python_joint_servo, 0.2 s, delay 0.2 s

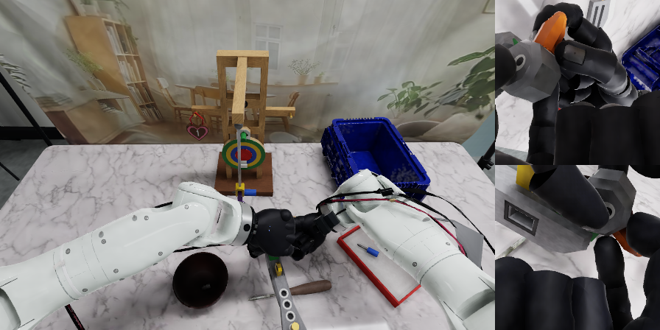R joints -59 -61 50 -64 14 51 66, 397 -72 115, -10 97 20, 26 -17 95, 10, tips -9 -146 193, 1 -153 180, -30 -138 94, -13 -137 83, 2 -129 80. L joints 52 -62 -24 -98 89 -39 -5, 364 -74 132, 10 6 -99, 24 -97 -3, 25, tips -32 148 186, -21 173 181, -29 139 86, -18 136 76, 1 131 70. Camera 84 -15 708, 68 0 -73, 0 -100 0
right.servo_j([-1.033, -1.058, 0.879, -1.112, 0.239, 0.890, 1.157])
right.gripper.move(0.010)
right.move_thumb(-0.009, -0.146, 0.193)
right.move_index(0.001, -0.153, 0.180)
right.move_middle(-0.030, -0.138, 0.094)
right.move_ring(-0.013, -0.137, 0.083)
right.move_little(0.002, -0.129, 0.080)
left.servo_j([0.900, -1.077, -0.414, -1.711, 1.548, -0.679, -0.086])
left.gripper.move(0.025)
left.move_thumb(-0.032, 0.148, 0.186)
left.move_index(-0.021, 0.173, 0.181)
left.move_middle(-0.029, 0.139, 0.086)
left.move_ring(-0.018, 0.136, 0.076)
left.move_little(0.001, 0.131, 0.070)

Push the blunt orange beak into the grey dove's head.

right.servo_j([-1.032, -1.058, 0.874, -1.112, 0.239, 0.886, 1.168])
right.gripper.move(0.014)
right.move_thumb(-0.010, -0.145, 0.194)
right.move_index(0.000, -0.158, 0.183)
left.servo_j([0.902, -1.001, -0.427, -1.730, 1.559, -0.681, -0.034])
left.gripper.move(0.000)
left.move_thumb(-0.032, 0.149, 0.186)
left.move_index(-0.022, 0.173, 0.181)
